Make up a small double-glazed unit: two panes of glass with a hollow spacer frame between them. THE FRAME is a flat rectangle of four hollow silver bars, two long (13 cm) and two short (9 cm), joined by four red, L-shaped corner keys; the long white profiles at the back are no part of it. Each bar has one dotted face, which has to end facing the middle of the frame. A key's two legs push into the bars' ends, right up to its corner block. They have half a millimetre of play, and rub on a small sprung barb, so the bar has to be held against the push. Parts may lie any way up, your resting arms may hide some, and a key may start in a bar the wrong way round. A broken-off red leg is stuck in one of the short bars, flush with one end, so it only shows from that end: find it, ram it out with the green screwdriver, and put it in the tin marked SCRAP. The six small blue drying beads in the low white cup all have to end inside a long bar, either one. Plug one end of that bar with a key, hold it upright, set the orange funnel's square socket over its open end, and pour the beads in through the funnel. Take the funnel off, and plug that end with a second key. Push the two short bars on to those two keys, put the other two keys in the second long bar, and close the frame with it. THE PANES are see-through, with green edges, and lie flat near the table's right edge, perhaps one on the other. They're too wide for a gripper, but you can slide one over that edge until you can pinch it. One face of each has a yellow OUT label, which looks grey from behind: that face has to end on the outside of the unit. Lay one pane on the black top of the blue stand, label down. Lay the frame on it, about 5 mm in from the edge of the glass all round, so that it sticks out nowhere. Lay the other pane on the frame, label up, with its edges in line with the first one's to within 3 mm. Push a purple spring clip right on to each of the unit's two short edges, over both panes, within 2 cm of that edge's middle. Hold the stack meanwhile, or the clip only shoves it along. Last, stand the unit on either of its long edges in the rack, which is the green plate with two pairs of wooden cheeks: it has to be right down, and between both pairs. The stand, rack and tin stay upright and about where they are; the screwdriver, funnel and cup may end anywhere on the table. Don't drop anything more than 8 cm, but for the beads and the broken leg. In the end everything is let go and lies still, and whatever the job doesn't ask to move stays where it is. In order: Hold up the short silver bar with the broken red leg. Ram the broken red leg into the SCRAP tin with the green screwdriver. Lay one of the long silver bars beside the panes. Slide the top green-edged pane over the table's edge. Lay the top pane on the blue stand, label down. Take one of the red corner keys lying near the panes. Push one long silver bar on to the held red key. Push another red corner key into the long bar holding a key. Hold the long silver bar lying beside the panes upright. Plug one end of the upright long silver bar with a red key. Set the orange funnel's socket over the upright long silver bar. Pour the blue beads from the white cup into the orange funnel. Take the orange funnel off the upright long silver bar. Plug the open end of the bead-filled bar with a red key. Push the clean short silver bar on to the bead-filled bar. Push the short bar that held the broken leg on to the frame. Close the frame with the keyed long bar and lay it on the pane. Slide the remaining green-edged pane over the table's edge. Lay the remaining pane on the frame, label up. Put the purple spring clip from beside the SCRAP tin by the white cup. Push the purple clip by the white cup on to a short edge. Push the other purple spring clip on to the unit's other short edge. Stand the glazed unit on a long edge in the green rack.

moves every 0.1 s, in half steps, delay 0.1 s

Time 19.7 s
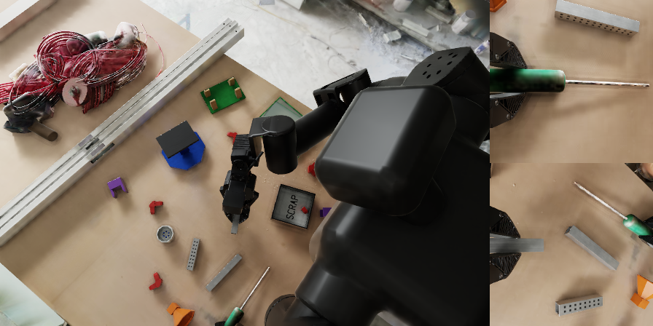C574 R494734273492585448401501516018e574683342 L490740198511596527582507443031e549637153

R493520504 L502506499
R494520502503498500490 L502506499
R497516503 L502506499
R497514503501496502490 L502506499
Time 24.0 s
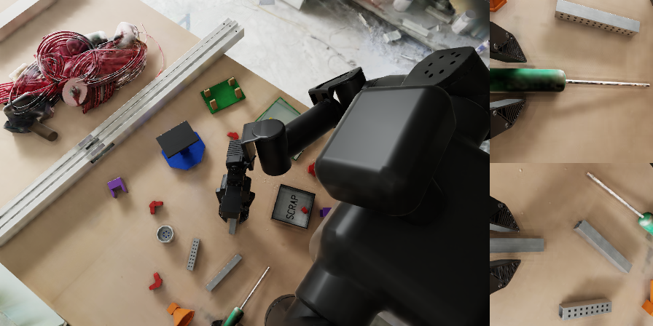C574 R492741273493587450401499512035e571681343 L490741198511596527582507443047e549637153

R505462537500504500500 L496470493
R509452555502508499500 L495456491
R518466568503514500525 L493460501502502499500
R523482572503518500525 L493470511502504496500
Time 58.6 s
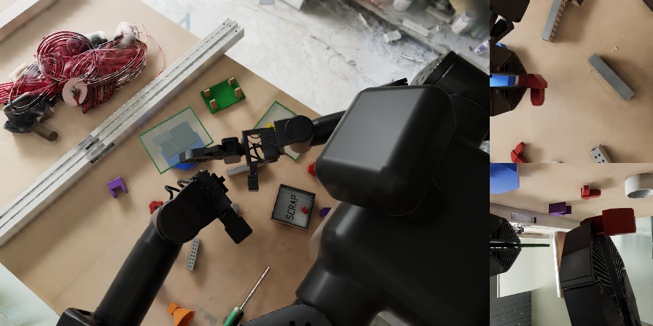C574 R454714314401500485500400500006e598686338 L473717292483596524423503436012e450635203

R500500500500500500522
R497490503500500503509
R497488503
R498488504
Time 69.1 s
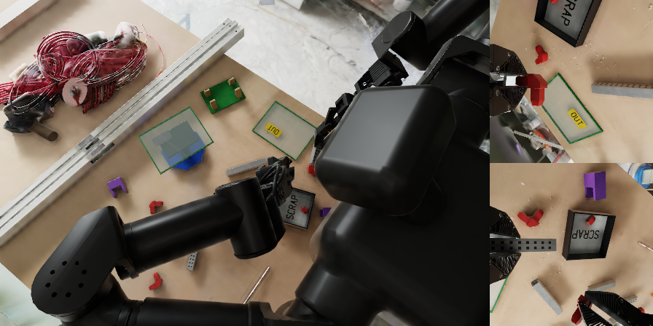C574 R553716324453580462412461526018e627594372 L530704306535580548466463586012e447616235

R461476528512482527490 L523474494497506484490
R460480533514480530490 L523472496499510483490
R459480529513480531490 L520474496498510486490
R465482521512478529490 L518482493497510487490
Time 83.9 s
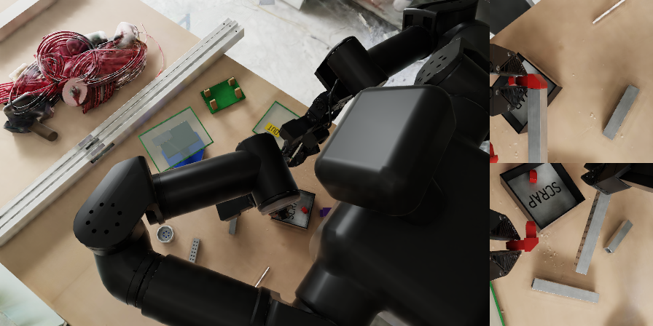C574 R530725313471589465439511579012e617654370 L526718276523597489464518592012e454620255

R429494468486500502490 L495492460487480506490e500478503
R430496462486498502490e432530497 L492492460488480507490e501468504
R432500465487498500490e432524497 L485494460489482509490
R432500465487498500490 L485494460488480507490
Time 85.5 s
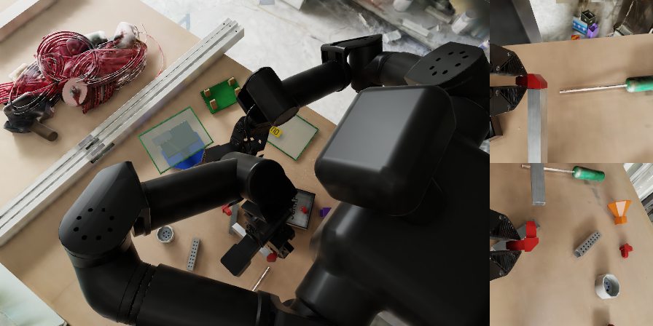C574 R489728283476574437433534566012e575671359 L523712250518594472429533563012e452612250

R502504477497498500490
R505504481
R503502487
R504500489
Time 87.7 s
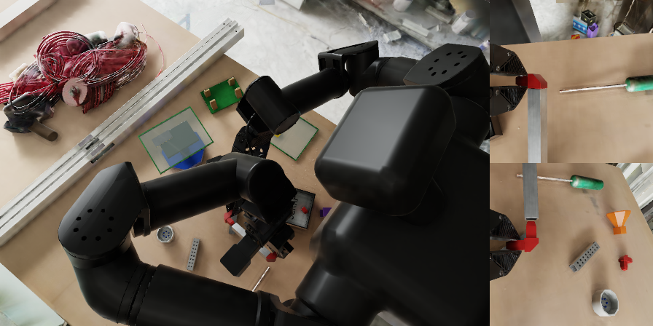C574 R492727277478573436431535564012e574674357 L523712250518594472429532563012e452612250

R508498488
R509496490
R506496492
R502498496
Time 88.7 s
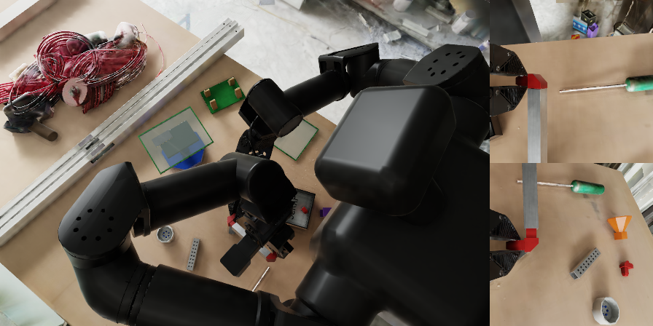C574 R494727274478574436431535564012e575674356 L523712250518594472429532563012e452612250

R509492490500498500490
R509492490e494494505
R510492487
R512496490
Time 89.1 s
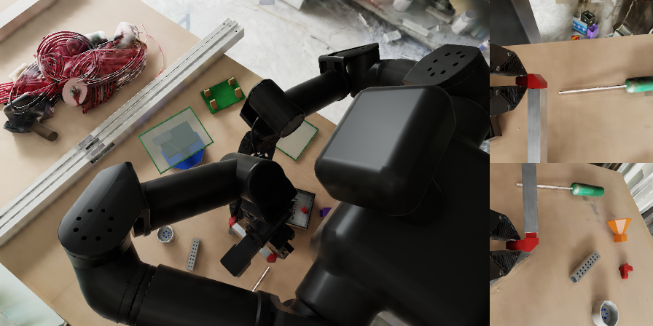C574 R495726273478574436431535564012e575675356 L523712250519594472429533563012e452612250

R509496492
R508498494
R505498496
R505498496
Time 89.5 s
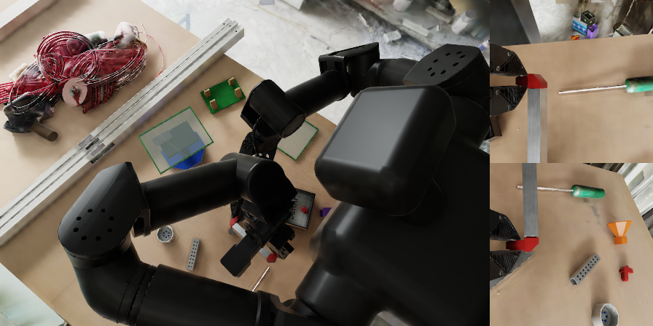C574 R496726272478574436431534563012e575674356 L523712250518594472429533563012e452612250

R505498496
R505498496
R505498496
R503500497
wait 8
R502500499502498499514
R502500499502498499514
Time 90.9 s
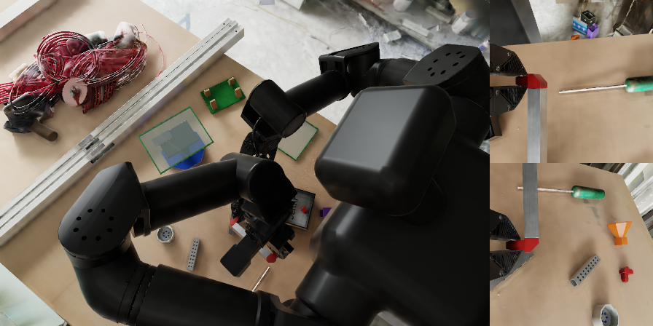C574 R496726272478574436431535563012e575674356 L523712250518594472429533563012e452612250

R500498497500500500512
R496500501500500500505
R495500504
R495500504
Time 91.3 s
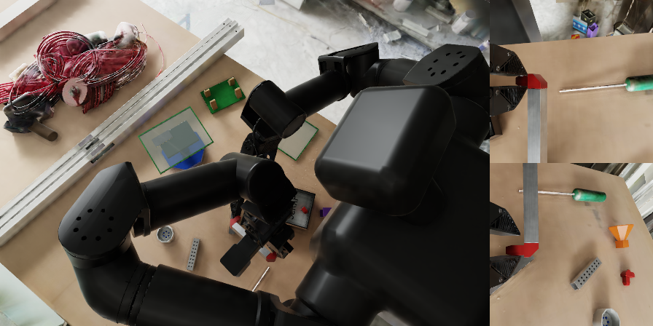C574 R497725271480574435430536562025e574674356 L523713250518594472429532563012e452612250

R495500504
R495500504
R496494511
R497486515
R503478531501502502500
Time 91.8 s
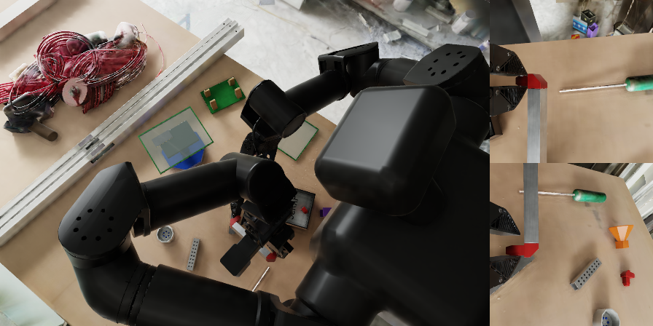C574 R497725272480574435430536562026e574674356 L523713250518594472429532563012e452612250

R506474542501502504500
R508494556498506510500 L498502501501498502490
R504516567496508514500 L494504502503498503490
R514536577500514513517 L478512505511496507490
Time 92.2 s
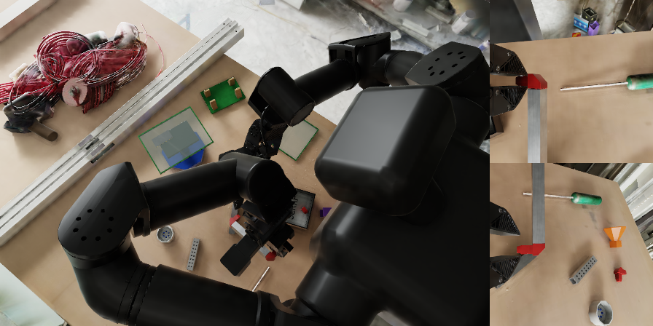C574 R498721279475571434429534562026e582671362 L523713251518595474429531563012e452612250

R515538574502516514517 L463520512519494510490
R512530555501512510513 L472514507512494508490
R512518555504516505505 L466518513515492508490
R507506562509520505500 L452528524525492511490
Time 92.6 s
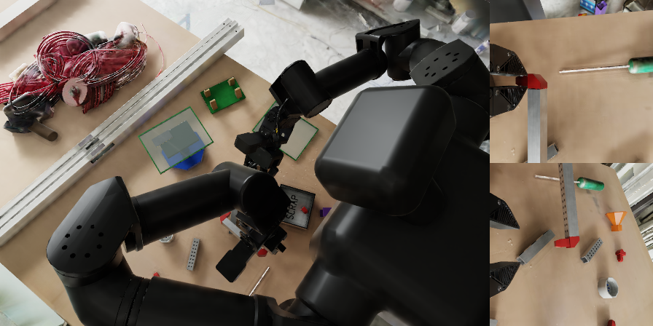C574 R501726289465567435431529567041e596667366 L517716254513598483425521563012e450612245

R506502555511518504500 L460522515519494507490
R505500543511516501500 L465522514515496503490
R503498541513516500500 L454530526518498503490e488534429
R502498546514516498500 L451532523518496503490e490538422
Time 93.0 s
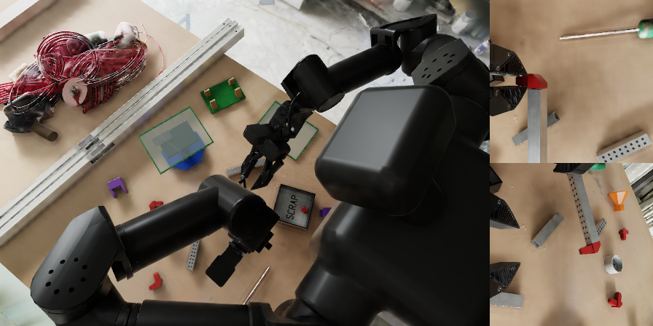C574 R503727299456571445441523577042e605664367 L506721261506600501423504563012e447615232

R501500541516516497500 L454530523514498498490
R501504538516516497500 L451530523512502495490
R500504534516514497500 L444528526512502495490
R496502524512510498500 L465518511505500496490
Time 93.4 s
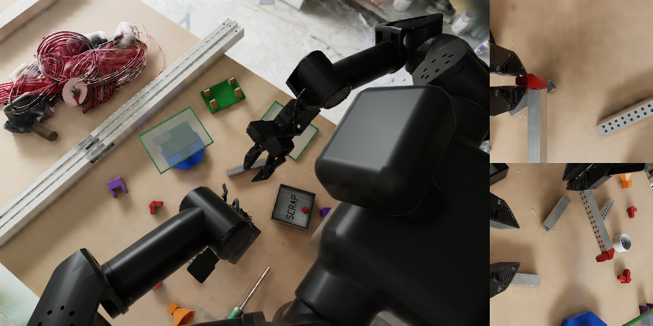C574 R504727306453577457450517585042e606663367 L495727268506599513423496564012e446619219

R495502522512510498500 L468520508502502493490
R498506525514512498500 L462524516504506492490
R496506524514512498500 L455524512503502495490
R497504521510510499500 L467520507502502496490
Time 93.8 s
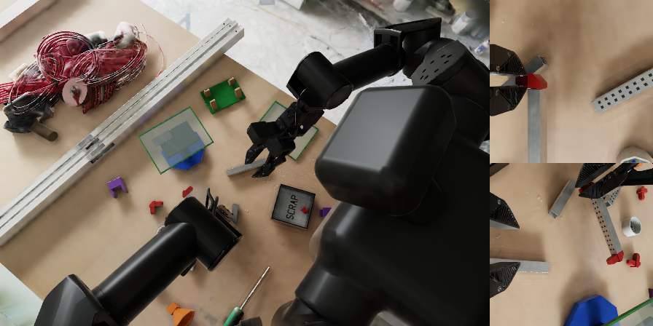C574 R505729309452581467456510589042e606665366 L487732271511598516425497566012e447619211

R497504521510508499500 L475520505
R498506523512508498500 L484522503
R496504517509508498500 L492520499499502498490
R494504515507506499500 L497518497
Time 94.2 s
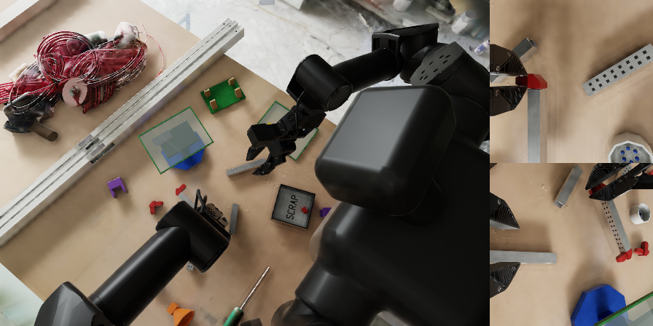C574 R505730312452584475461505592042e605667364 L482735273512598517426497567012e447619209

R496504517507506499500 L497516497
R496504517507506499500 L500514497500502497490
R494504515507506499500 L503514497
R496504517507506499500e491494508 L503514495
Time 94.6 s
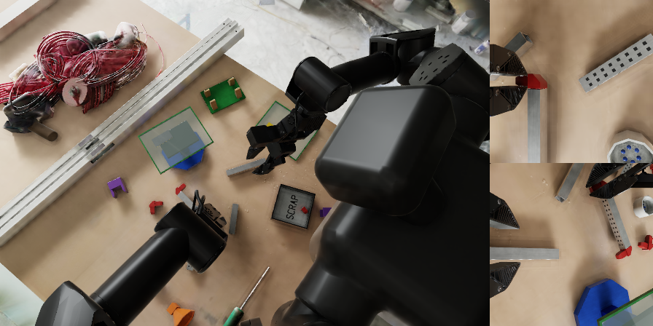C574 R505731313452586479464502593042e604669363 L481738274513598518427498568012e447620210

R496504517504504499500e492490512 L505514496
R497504521506504501500 L505510496
R496502517 L505506496
R497502513 L505504496
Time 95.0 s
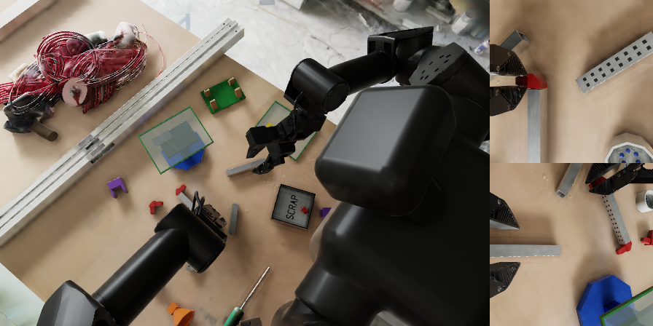C574 R505731314453586482466501594042e603669363 L481739273513598518426498568012e447621210

R496500511 L505504496
R496498511 L505502496
R496498511 L503502497
R496500511
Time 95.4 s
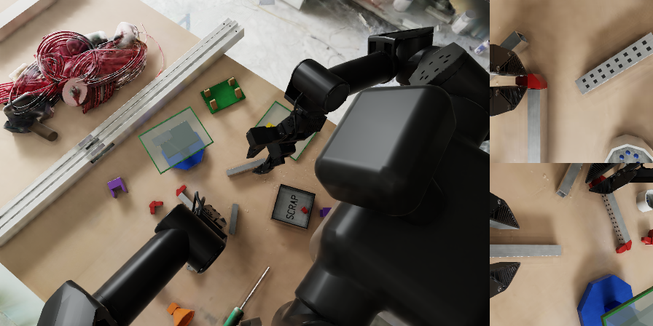C574 R506731314452586482466501594042e603669363 L481740273514598517427498568012e447621210

R496500511
R496500511
R496500511
R496500511
R496500511
R496500511
R498500507
R499500506
R498500504
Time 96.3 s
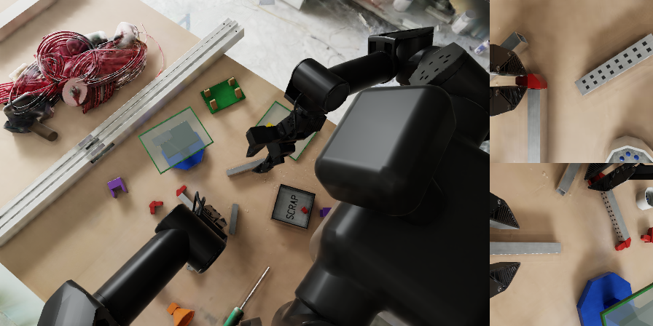C574 R505731315452586483466500594042e603669363 L481740273514598517427498568012e447621210

R498500504
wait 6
L500500500500500500519
L500500500500500500519
L500500500500500500517
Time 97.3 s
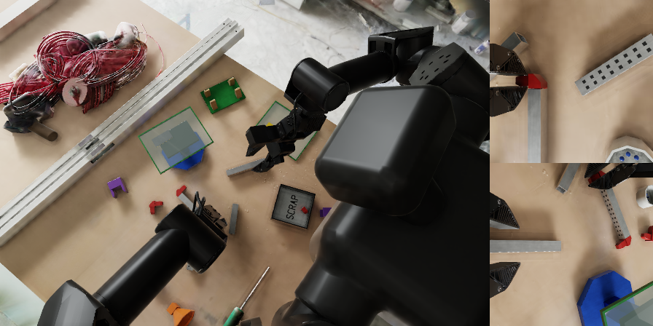C574 R505731316452586483467500594042e603669363 L481740273514598517427498568018e447621210

L500500500500500500507
hold
hold
hold
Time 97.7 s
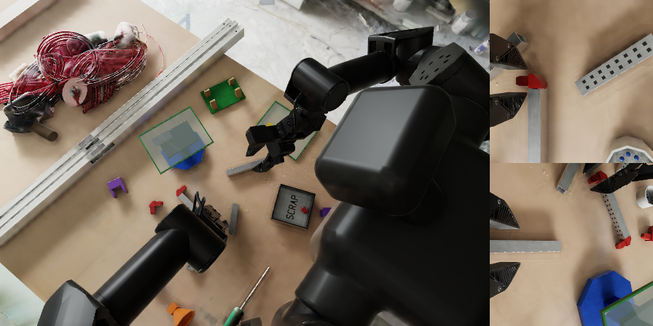C574 R505731315452586483467500594042e603669363 L481740273514598517427498568029e447621210

hold
L499486498
L496474495
L481458495498494501500
L468448496500490503500
L444458505501480504505
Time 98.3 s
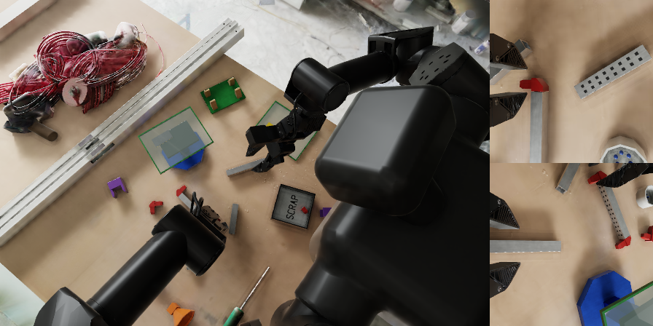C574 R505731315452586483467500594042e603669363 L481736271515598516426500567029e447619208

L427476506501470504505
L418490508502464506500
L420496507502462506500
L425498507504462505500
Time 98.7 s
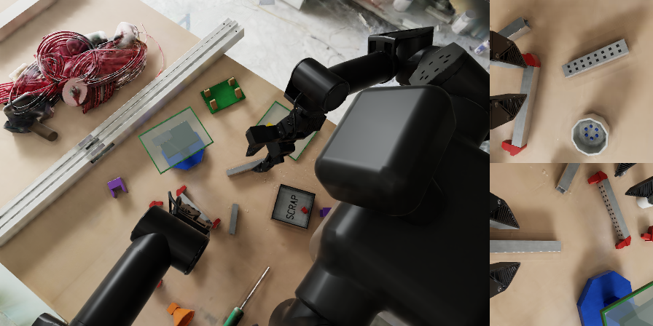C574 R505731315452586483467500594042e603669363 L468731272508598519413498550033e448616202

L430498506504462505500
L433498507504462502500
L434498508506462501500
L428498508510462499500
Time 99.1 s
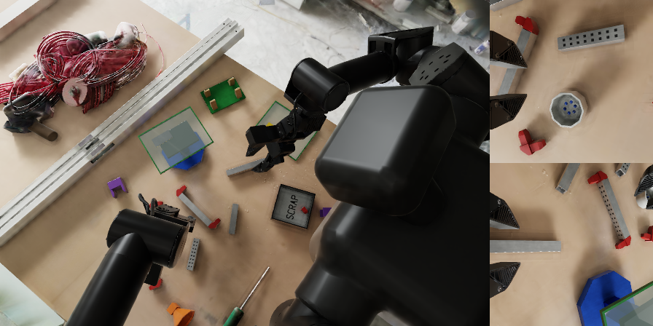C574 R505731315452586483467500594042e603669363 L454730273501597522403495525033e449618198

L427498506512466498500
L449500501507478499500
L457500499506484498500
L460500499506484495500
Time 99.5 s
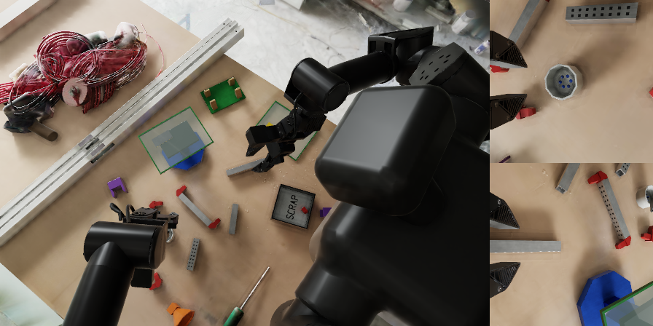C574 R505731315452586483467500594042e603669363 L443730274497596528400495507033e451619195

L456500497506484498500
L466500500506488498500e505512488
L473500499503490497500
L480502498502494499500
